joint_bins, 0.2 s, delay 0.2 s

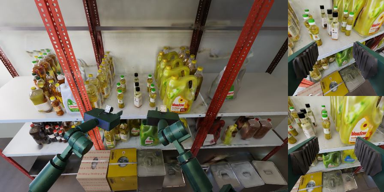R joints -76 114 76 -93 -59 58 40, 608 -118 203, 90 -13 -42, -14 -99 0, 56. L joints 62 98 -68 -88 12 53 -17, 608 144 195, 82 -40 -42, -44 -90 1, 55. Torso joints 273. Base. Camera 55 1 757, 78 -2 -63, -2 -100 1

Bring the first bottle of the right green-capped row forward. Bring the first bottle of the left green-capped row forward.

128 128 128 128 128 128 128 172 128 128 128 128 128 128 128 173 128 136 129 128
